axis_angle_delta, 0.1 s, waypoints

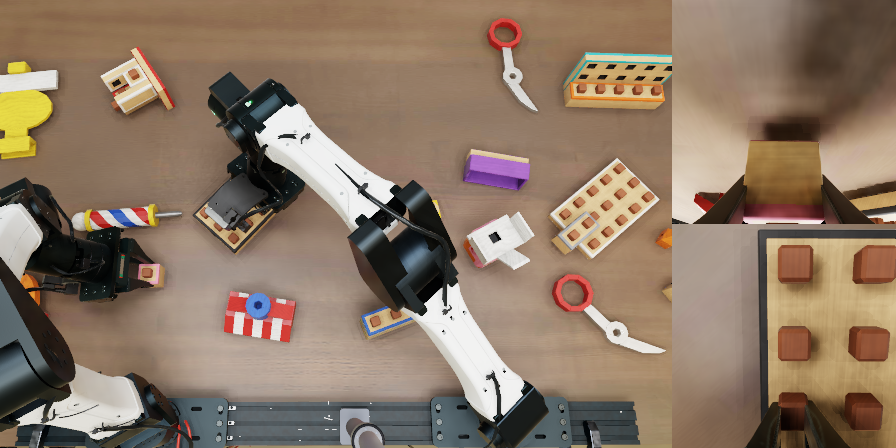R 327 106 39, -20 16 -97, 67 75 -1, 13. L 217 282 33, 1 -51 -86, 100 1 0, 31. Camera 32 -2 896, 29 -1 -96, 0 -100 1

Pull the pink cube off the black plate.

right position: -0.4 0.4 -1.0; rotation: 0.95 0.15 -0.28 0.4; gripper: 0.0
left position: 0.3 -0.1 -1.1; rotation: -0.57 -0.59 -0.58 0.7; gripper: 1.6
